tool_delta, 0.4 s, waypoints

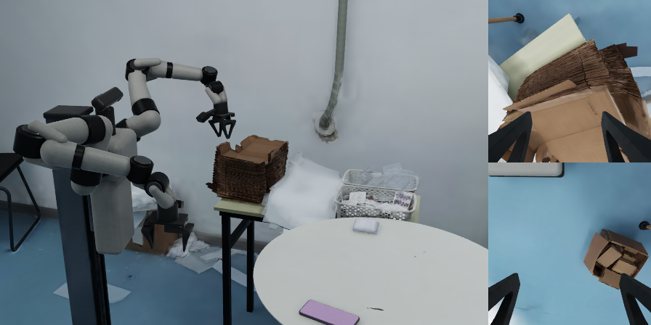R -214 742 1346, -4 100 3, 99 4 -12, 89. L -84 642 2087, 9 99 -7, -60 11 79, 60. Base. Camera 865, 0 34 94, 100 0 0

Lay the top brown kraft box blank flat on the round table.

R499501499500500500500 L421587493504496446486 B500500501
